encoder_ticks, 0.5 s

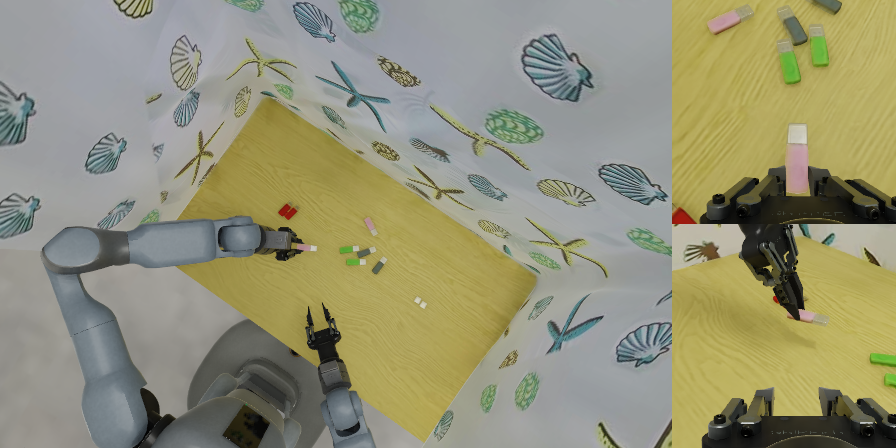R joints -61 46 -10 129 32 -38 2, 357 19 96, 51 64 -57, 78 -62 0, 37. L joints -34 -34 90 -102 -72 37 14, 475 153 61, 21 -37 -91, -87 -50 0, 19. Camera 468 23 1451, 9 6 -99, 56 -83 0
1356,2571,1934,3512,2407,1611,2074,37,1656,1660,3073,882,1234,2464,2208,19

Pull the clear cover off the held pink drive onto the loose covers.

1356,2571,1934,3512,2407,1611,2074,37,1576,1597,3163,912,1394,2339,2418,0
